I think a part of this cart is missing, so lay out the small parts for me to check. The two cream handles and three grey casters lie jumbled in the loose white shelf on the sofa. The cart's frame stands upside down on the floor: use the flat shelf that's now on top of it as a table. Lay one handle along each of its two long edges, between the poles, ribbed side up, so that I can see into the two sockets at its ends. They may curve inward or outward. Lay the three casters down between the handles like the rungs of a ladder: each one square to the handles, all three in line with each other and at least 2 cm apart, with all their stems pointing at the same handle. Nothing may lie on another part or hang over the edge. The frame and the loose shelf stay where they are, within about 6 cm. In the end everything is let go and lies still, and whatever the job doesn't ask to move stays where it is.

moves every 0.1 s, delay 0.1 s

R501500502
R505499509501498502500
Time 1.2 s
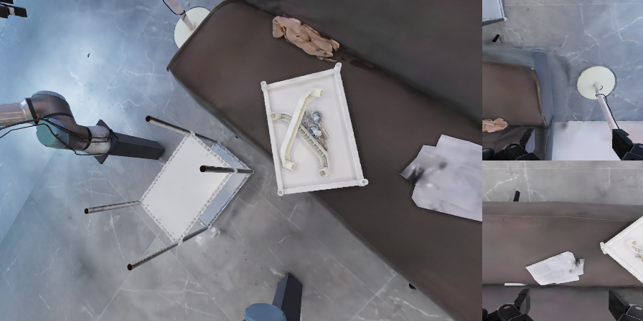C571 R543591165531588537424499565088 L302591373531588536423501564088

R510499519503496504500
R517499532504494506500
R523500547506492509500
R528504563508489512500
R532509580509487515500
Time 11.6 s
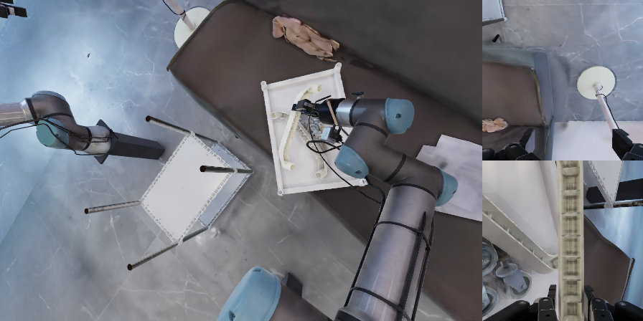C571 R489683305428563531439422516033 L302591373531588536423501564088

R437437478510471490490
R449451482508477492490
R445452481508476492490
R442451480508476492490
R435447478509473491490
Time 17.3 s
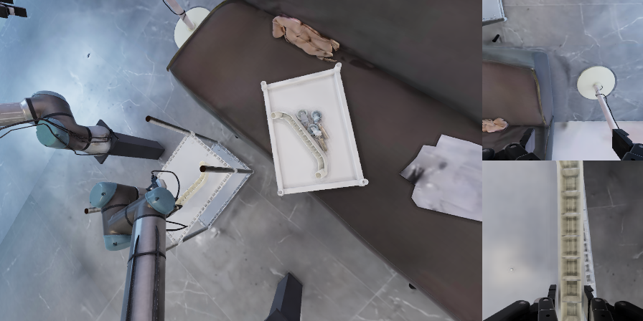C571 R370692217516597479566474430032 L302591373531588536423501564088

R507523466500489498490
R504512481500494499490
R502505491501497499490
R501501496
hold
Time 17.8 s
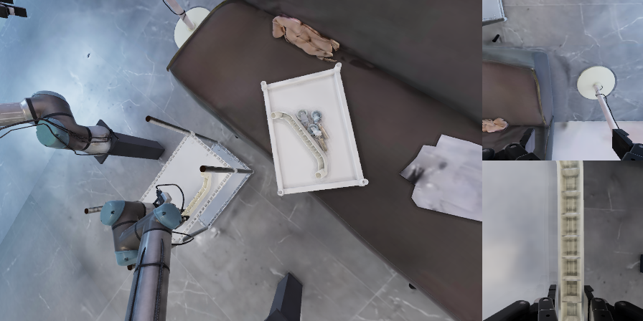C571 R372700206521596481573472438032 L302591373531588536423501564088

hold
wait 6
R501503500499500501490
R501505500
R502507500
R502509500499501502490
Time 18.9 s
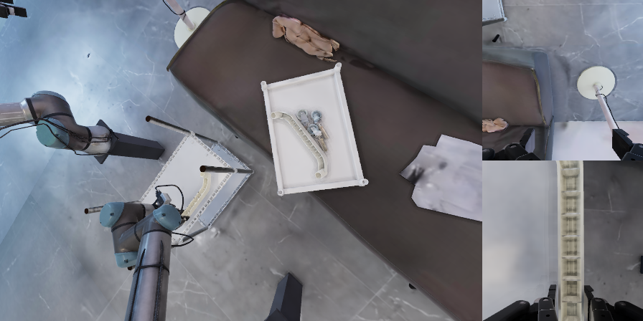C571 R372700206521596482573473438032 L302591373531588536423501564088

R502509499
R502509499
R502508499
R502508499
R502508499
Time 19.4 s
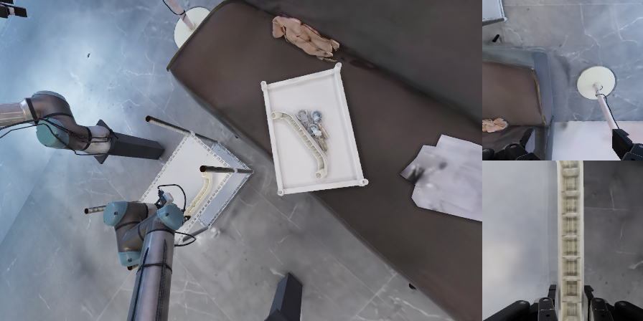C571 R373702206519596482573473437032 L302591373531588536423501564088

R501508499
R501508499
R501507499499500500490
R501506499
R501506499
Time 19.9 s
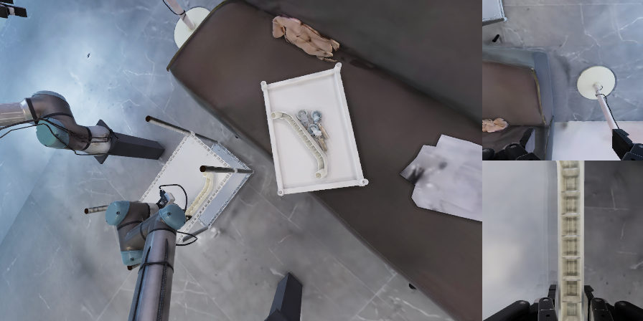C571 R373703206519596481573473437032 L302591373531588536423501564088

R501506499
R501506499
R501506499
R501506499
R501506499
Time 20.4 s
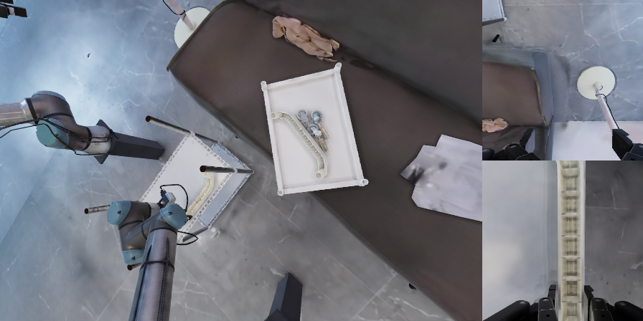C571 R373704206519596481573473437032 L302591373531588536423501564088

R501507499
R501507499
R501506499
R501505499
R501504499
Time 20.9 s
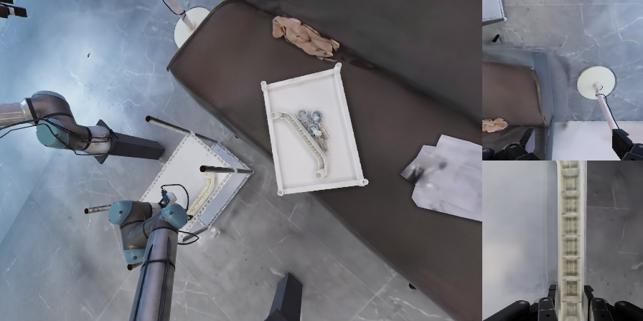C571 R373706206519596481573473437032 L302591373531588536423501564088

R501503499
R500502500
hold
hold
hold
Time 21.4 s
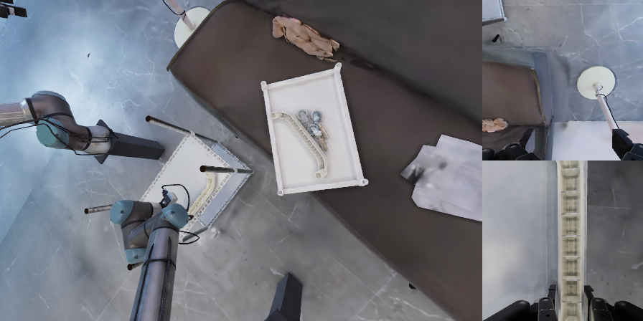C571 R373707206519596481573473438032 L302591373531588536423501564088

hold
hold
R500499500500500500517
R500499500500500500517
R500500500500500500517
R500500500500500500517
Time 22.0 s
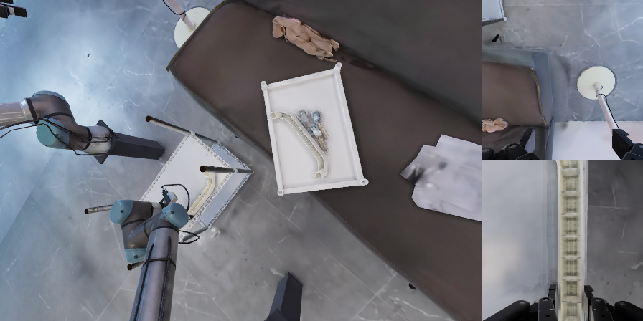C571 R373707206519596481573473438033 L302591373531588536423501564088

R500500500500500500515
hold
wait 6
R500495500
R499490501
R499478503
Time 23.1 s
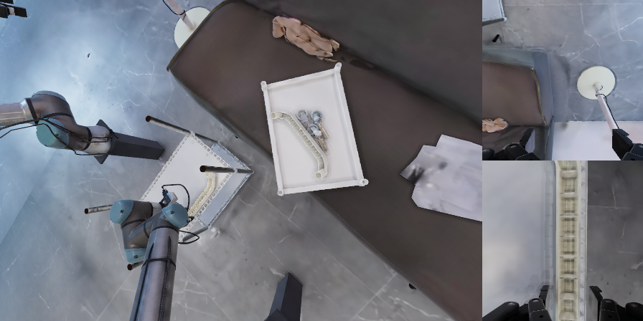C571 R373706206519596480573473438049 L302591373531588536423501564088

R498467505
R512456509504507500508
R525449512508515500508
R543442515511522499508
R558439517514526498508
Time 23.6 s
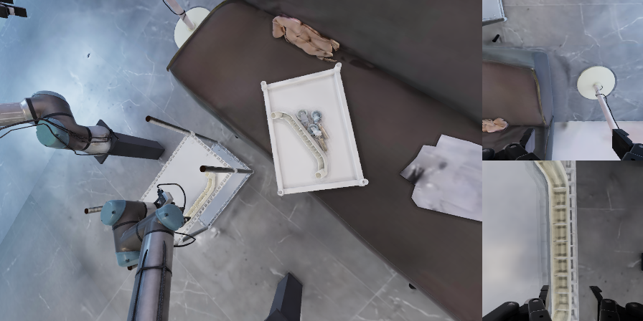C571 R375696208518597482570474433051 L302591373531588536423501564088

R568438518515528498500
R554452514512522498500
R558452514512523498500
R561452515513524498500
R568447517514526498500
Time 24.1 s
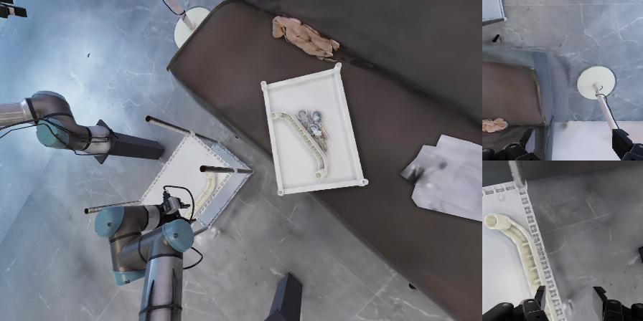C571 R392680213517598491550483415057 L302591373531588536423501564088

R574444518515528498500
R558456514512522498500
R560455514512522498500
R557458513512523498500
R558458514514526498500
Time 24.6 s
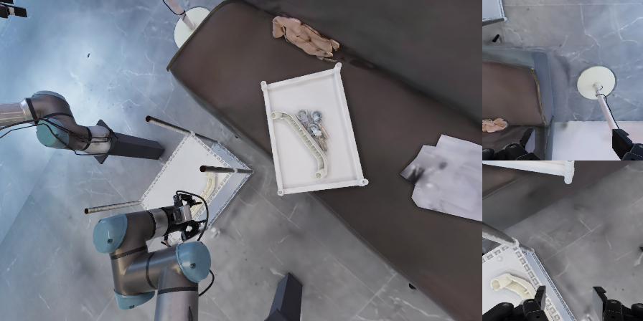C571 R411665217517598500526495404057 L302591373531588536423501564088

R553462512515528498500
R547466511516530498500
R534476507512523498500
R522485505508516499500
R512492503505509499500
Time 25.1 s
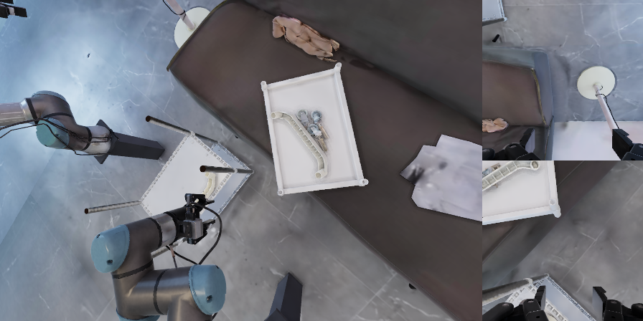C571 R426654221521597509499509400057 L302591373531588536423501564088

R506496501503504500500
R503498500
R502499500
hold
hold
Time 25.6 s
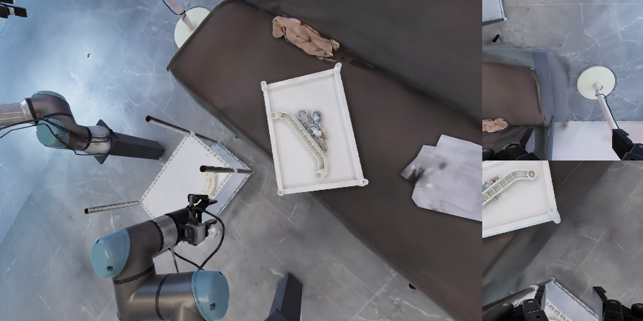C571 R428653221521597511494513401057 L302591373531588536423501564088

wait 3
R503502506500502500500
R513509523503507499500
R530519546507515499500
R551531572513523498500
R575543592518532497500
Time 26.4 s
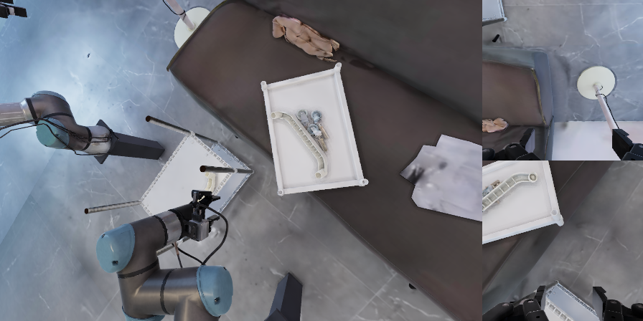C571 R432655226523597512489515402057 L302591373531588536423501564088

R565536577515527497500
R582544583517532497500
R598551583519535497500
R581542565516528497500
R596549564518532497500
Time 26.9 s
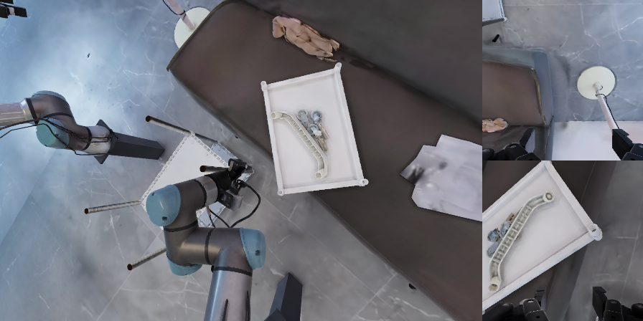C571 R454667251531593520460532414057 L302591373531588536423501564088

R604552557519533497500
R584541543515526497500
R587543537516527497500
R579539529514524497500
R566533521512520498500
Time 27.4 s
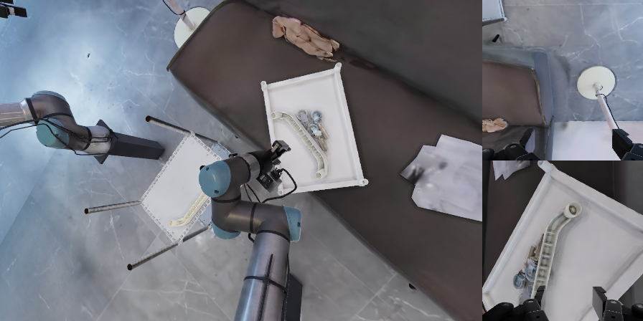C571 R482681267541588525438547437057 L302591373531588536423501564088

R547523514508514498500
R529515508505508499500
R515508504503504499500
R507504502
R503502501
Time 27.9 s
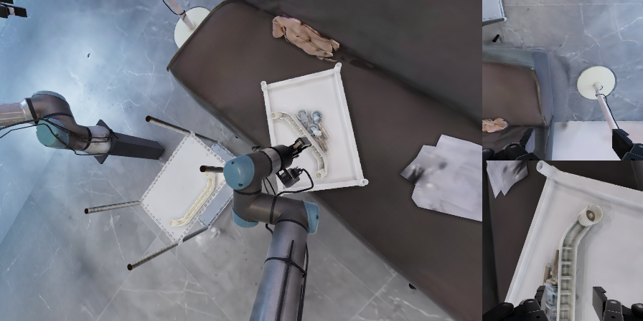C571 R495687271546585527431553450057 L302591373531588536423501564088

R501502501
R501502500
hold
hold
hold
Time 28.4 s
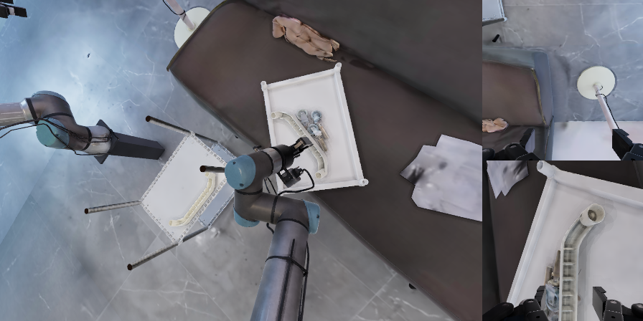C571 R496688271547584527431554451057 L302591373531588536423501564088

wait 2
R501504501
R504508502
R506513504
R507515505
R508516506500501500500
R508516506
R507513505
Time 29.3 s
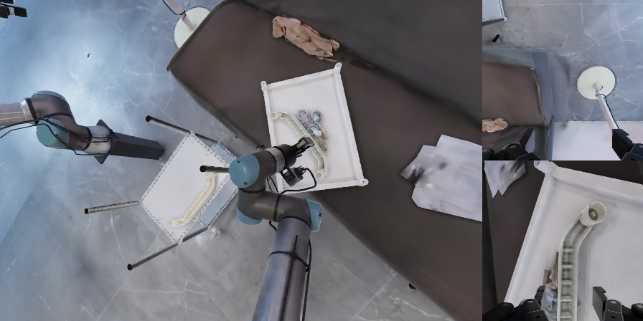C571 R498691272547584527431553451057 L302591373531588536423501564088

R506512505
R506511505
R506511504
R506510504
R506510504
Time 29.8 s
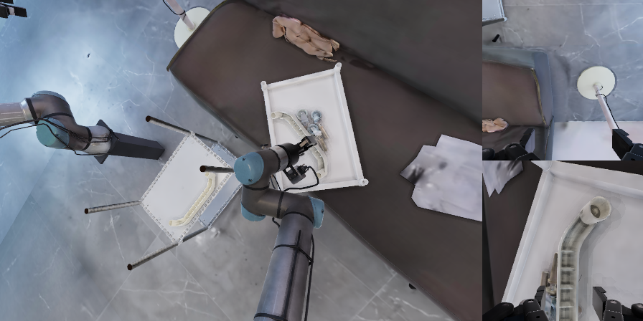C571 R500695273547584526431553451057 L302591373531588536423501564088

R505509504
R505508504
R504506504
R503505503
R503505503
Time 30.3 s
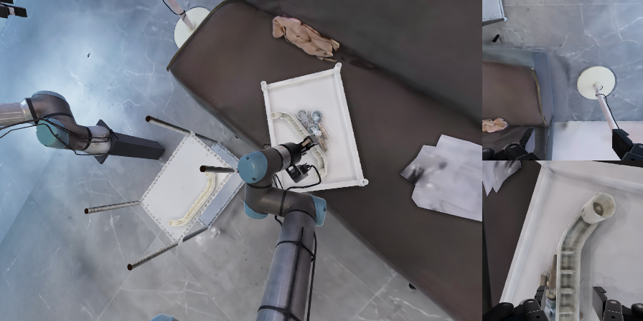C571 R501698274547584526431553451057 L302591373531588536423501564088

R503505503
R503504503
R503504503
R502504503
R502503503
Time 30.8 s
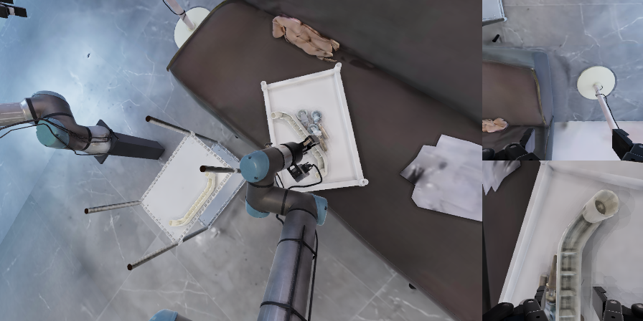C571 R502700274547584526431553451057 L302591373531588536423501564088

R502503502
R502503502
R502503502
R502503502
R502503502
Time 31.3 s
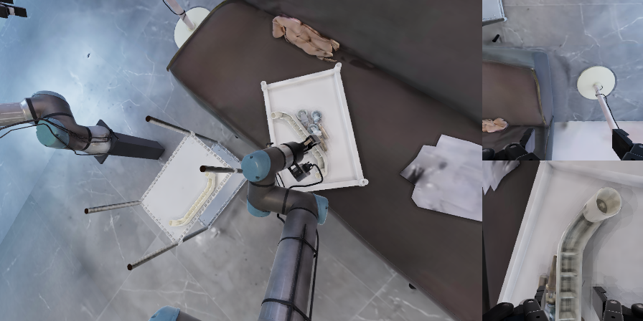C571 R503701275547584526431553451057 L302591373531588536423501564088

R502503503
R502503503
R502502503
R502502502
R501502502501500500460
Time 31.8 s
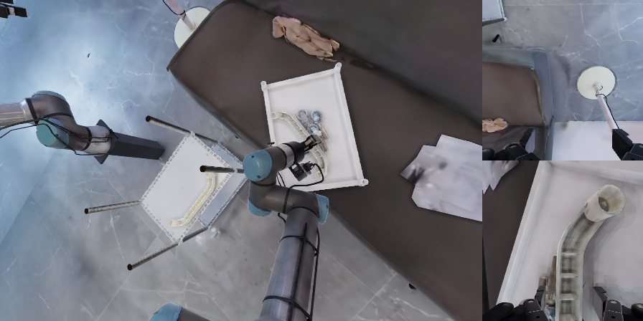C571 R503702275547584526431553451057 L302591373531588536423501564088

R501501502501500500460
R500500501501500500460
R500500501
R500500501501500500460
R500500500500500500469
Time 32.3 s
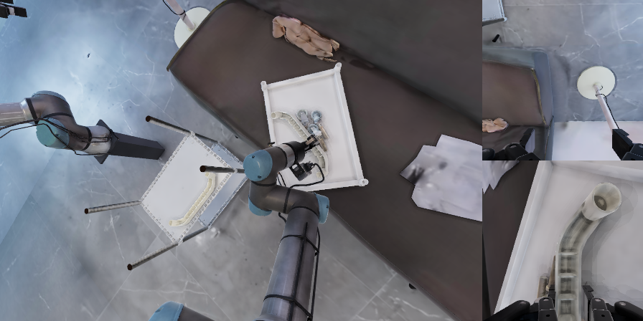C571 R503702275547584527431554452032 L302591373531588536423501564088

R500500500500500500469
R500500500500500500469
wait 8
R500495500
R500490500
R500478500
R500466500
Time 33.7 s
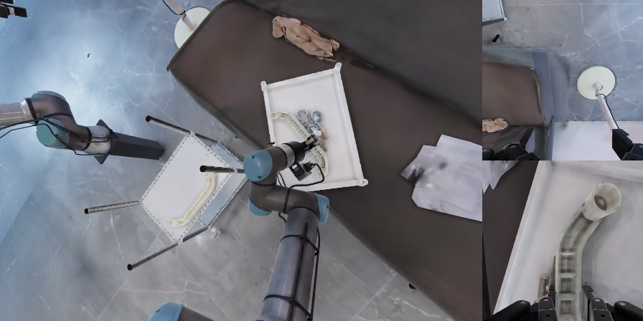C571 R503702275547584527431554452032 L302591373531588536423501564088

R488454500497493500490
R476446499494485499490
R458440498490478498490
R443436497488473498490
R432435496487470498490
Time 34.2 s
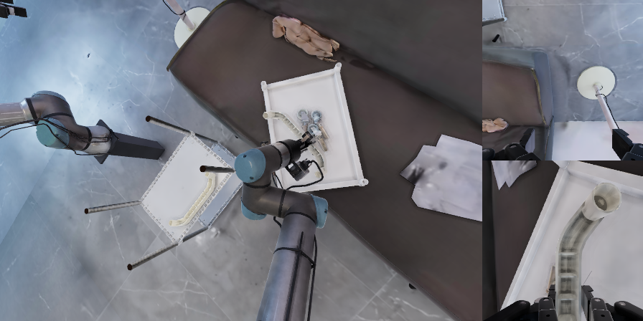C571 R499689275545585527436552443032 L302591373531588536423501564088

R444449497490477498490
R441449497490476498490
R437449496490476498490
R430445496489473498490
R444456496491478499490
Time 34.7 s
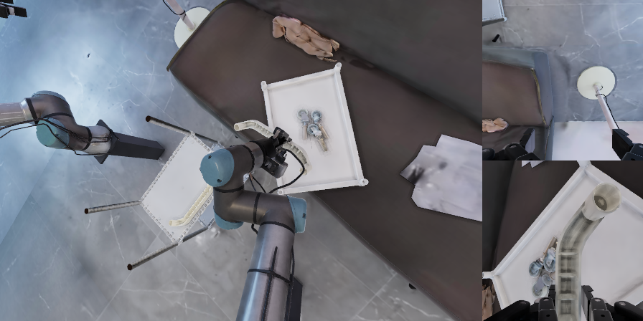C571 R480673274539588528455544422032 L302591373531588536423501564088

R440454496491477499490
R437452496490476499490
R429447496489473498490
R443457496491479498490
R439454496491477498490
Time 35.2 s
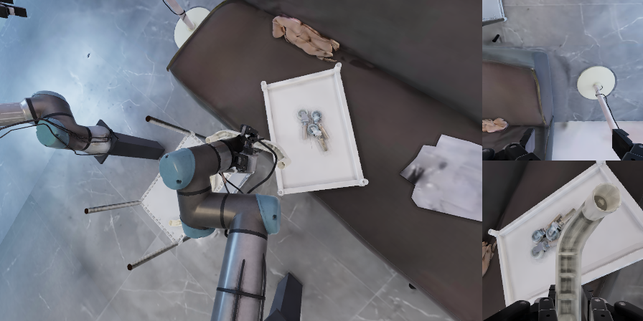C571 R461659273533590527478535409032 L302591373531588536423501564088

R436452495490476498490
R428448495489473498490
R442457496491479499490
R439455495490477499490
R436453495490476498490
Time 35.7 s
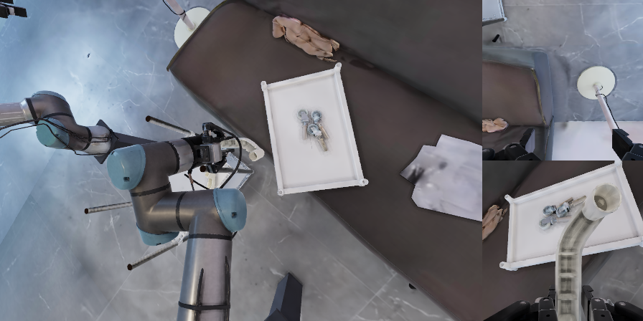C571 R442646272528593525501525403032 L302591373531588536423501564088

R428449494489473498490
R442459495491479498490
R438458495490477498490
R435456495490476498490
R428451495488473498490
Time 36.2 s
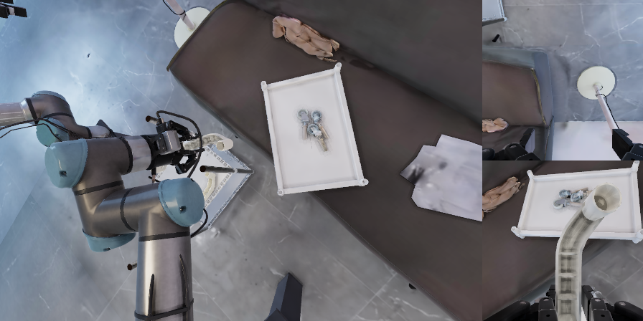C571 R424633271524595521525515404032 L302591373531588536423501564088

R442460495491479499490
R439458495490477499490
R435456494490476499490
R434455494488473498490
R433455494487471498490
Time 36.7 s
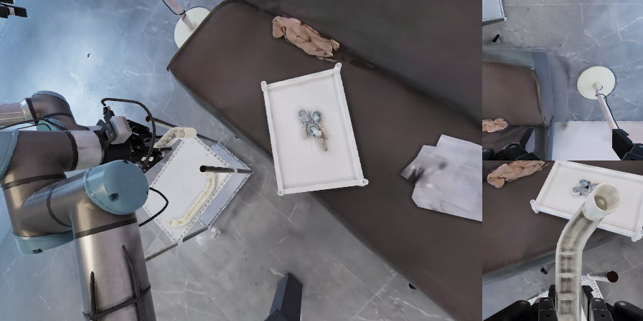C571 R405620270521596516548504412032 L302591373531588536423501564088

R442461494487470498490
R450467494487469498490
R465477496490476498490
R477485497493484499490
R487492498496491499490
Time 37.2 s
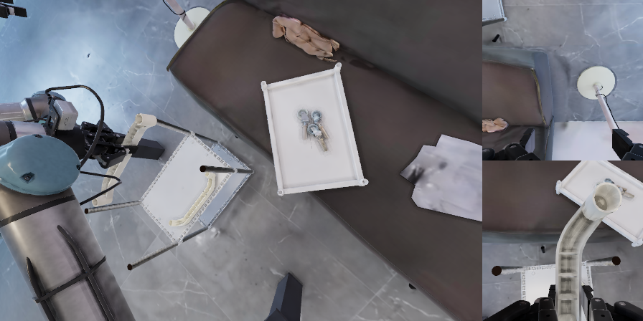C571 R389609269519598510572493431032 L302591373531588536423501564088

R493496499498495500490
R497498499
R498499499
hold
hold
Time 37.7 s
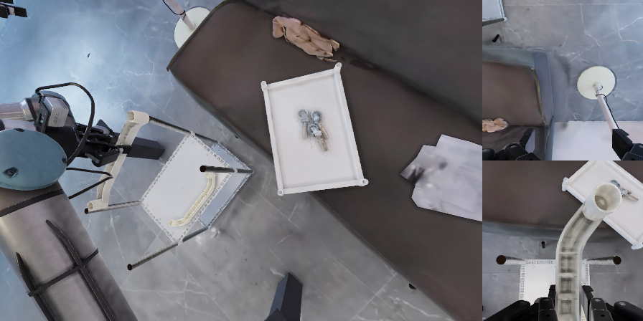C571 R386607269519598508576491435032 L302591373531588536423501564088

hold
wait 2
R494512503
R475545509498501502490
R450594514497501504490
R453590513496501504490
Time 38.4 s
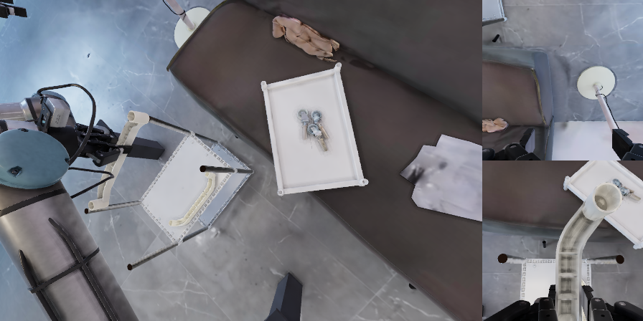C571 R384611269518598508576491436032 L302591373531588536423501564088

R434633510495501505490
R449605505496500504490
R434644496494500506490
R449613494495500504490
R438646483494501505490
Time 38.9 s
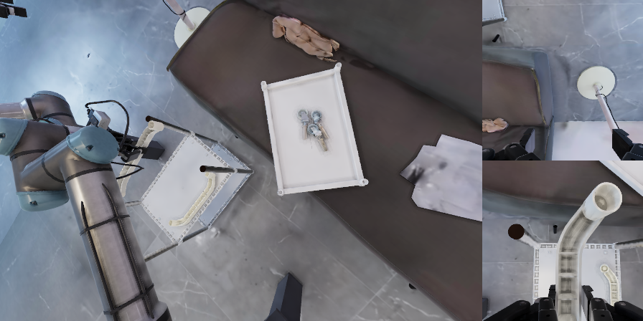C571 R367645272513599503576492436032 L302591373531588536423501564088

R454613484495501504490
R448634473494501505490
R462601477495501504490
R462608470495501504490
R470592471496501503490
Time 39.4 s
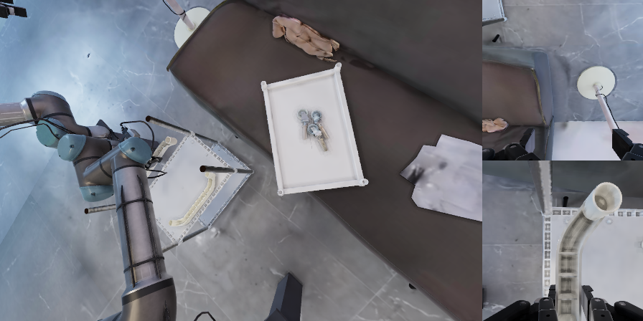C571 R351682267508600498576492435032 L302591373531588536423501564088

R479569477497500502490
R487545484
R493525491
R497513496
R499507498
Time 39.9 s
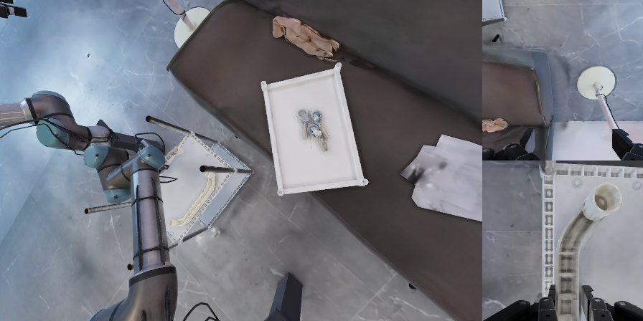C571 R345700261506600495576492435032 L302591373531588536423501564088

R500504499
R500503499
hold
hold
hold
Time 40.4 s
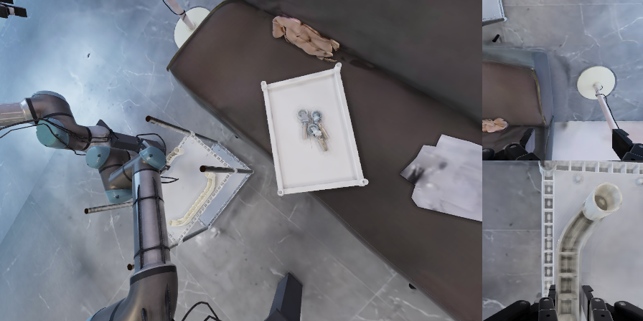C571 R345702260506600495576492436032 L302591373531588536423501564088

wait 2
R500502501
R499504501
R499506501
R499507501
R499506501
R499506501
R499506501
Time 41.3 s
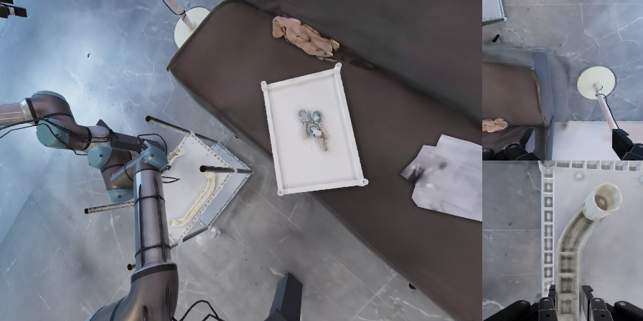C571 R345704260506600495576492435032 L302591373531588536423501564088

R499506501
R499506501
R499505501
R499505501
R499504501
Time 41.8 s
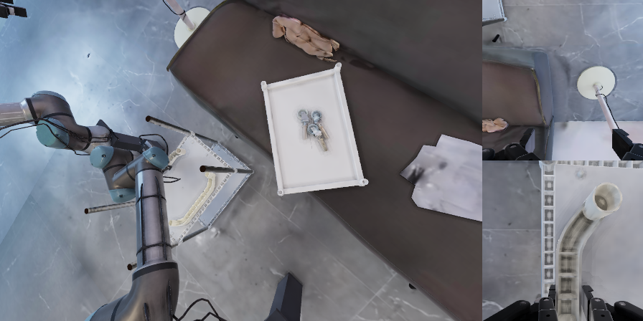C571 R344706261506600495576492435032 L302591373531588536423501564088

R499503501
R500503501
R500503501
R500503500
R500503500
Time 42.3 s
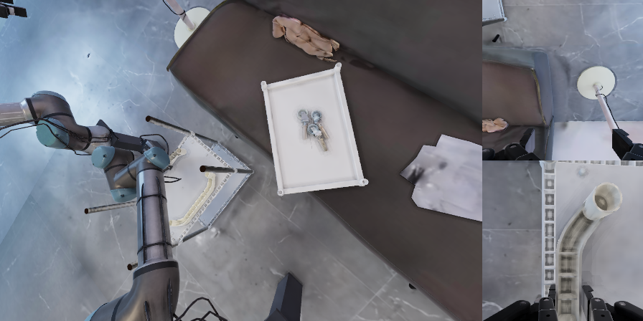C571 R344707261506600495576492435032 L302591373531588536423501564088

R500504500
R500504500
R500504500
R500504500
R500503500
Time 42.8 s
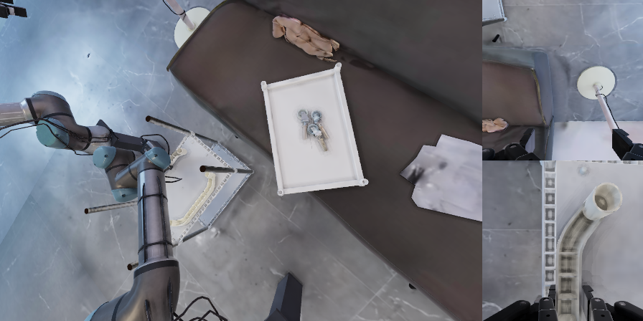C571 R344708261506600495576492435032 L302591373531588536423501564088

R500502500
hold
hold
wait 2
R501500500500500500518
R501500500500500500517
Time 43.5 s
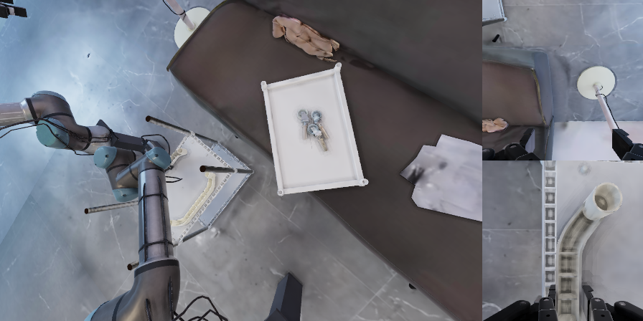C571 R344709261506600495576492435032 L302591373531588536423501564088

R500500500500500500518
R500499500500500500518
R500499500500500500516
hold
hold
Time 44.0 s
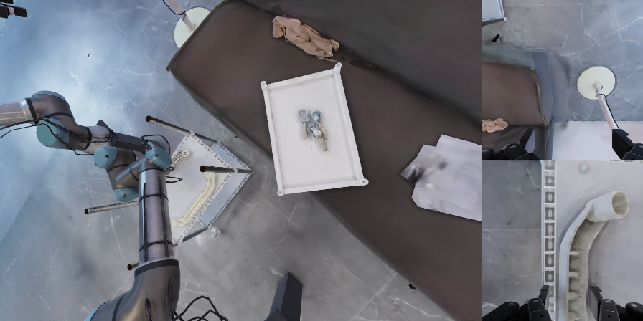C571 R344709261506600495576492435049 L302591373531588536423501564088

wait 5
R500495501
R499490501
R499479501
R499469501
R509458499501492501492
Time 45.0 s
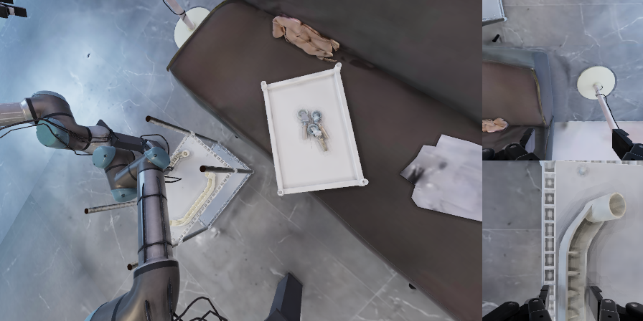C571 R344707261506600495576492435049 L302591373531588536423501564088

R518449497501483501492
R534442494501476502492
R547438492501471502490
R551441491501468503500
R552445490501467503500
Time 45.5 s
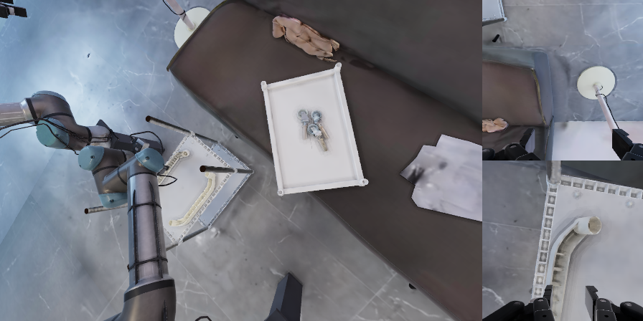C571 R351691260505600496586494450041 L302591373531588536423501564088

R546454491501466503500
R540462492501466503500
R528475494501474502500
R518484496500482502500
R510492498500490501500
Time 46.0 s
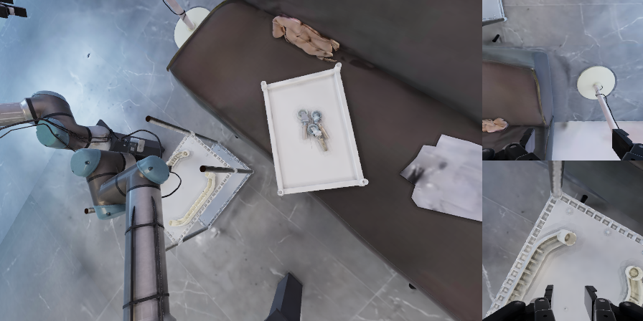C571 R364678257503600499598497481039 L302591373531588536423501564088

R505497499500495501500
R503499500
hold
hold
hold
